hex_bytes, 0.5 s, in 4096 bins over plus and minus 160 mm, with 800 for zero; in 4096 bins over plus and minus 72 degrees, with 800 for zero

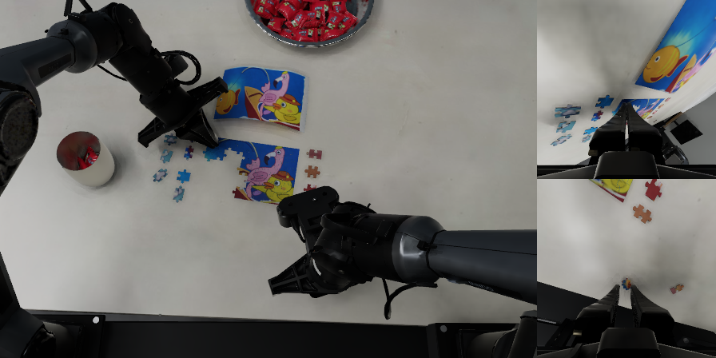R 83 670 107, 1 100 -1, 95 -1 30, 19. L -92 688 333, 55 80 -23, 82 -46 34, 0. Camera 704, 0 93 36, 100 0 0

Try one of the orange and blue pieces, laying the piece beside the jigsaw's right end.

7FF8018B47FF7FF803D36804805801800800800FFF
